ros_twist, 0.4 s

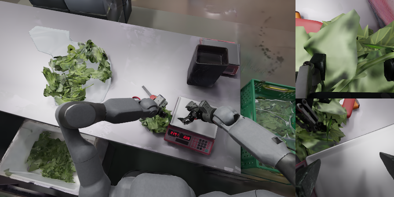R 471 -129 162, 31 50 -81, 87 -50 3, 88. L 504 -9 74, 34 -28 -90, -64 -77 0, 60. Camera 103 37 1076, 43 5 -90, 12 -99 0

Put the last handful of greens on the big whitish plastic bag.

right_twist: {linear: {x: -0.006, y: 0.089, z: 0.000}, angular: {x: -0.10, y: 0.02, z: 0.72}}
right_gripper: {position: 0.088}
left_twist: {linear: {x: -0.089, y: 0.073, z: 0.008}, angular: {x: 0.08, y: 0.08, z: 0.00}}
left_gripper: {position: 0.050}
